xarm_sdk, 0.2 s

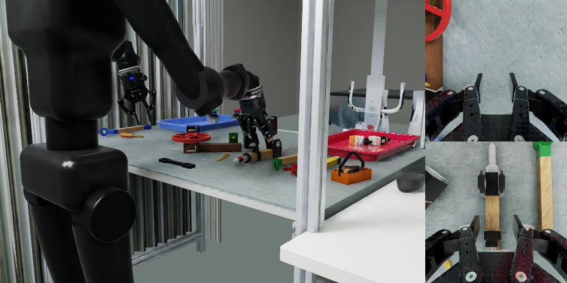R 470 -223 49, 35 -3 -94, -9 -100 0, 51. L 353 201 96, 13 -23 -96, -78 57 -24, 38. Camera -503 -952 289, 71 68 -19, 69 -72 -1
right.set_servo_cartesian([470.2, -223.2, 49.5, -179.9, -20.4, -5.2])
right.set_gripper_position(492)
left.set_servo_cartesian([352.7, 200.9, 96.3, -166.0, -6.2, -127.8])
left.set_gripper_position(367)

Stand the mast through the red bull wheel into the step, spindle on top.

right.set_servo_cartesian([470.2, -223.2, 49.6, -180.0, -20.4, -5.1])
right.set_gripper_position(485)
left.set_servo_cartesian([363.7, 229.4, 96.7, -166.0, -2.3, -131.7])
left.set_gripper_position(370)
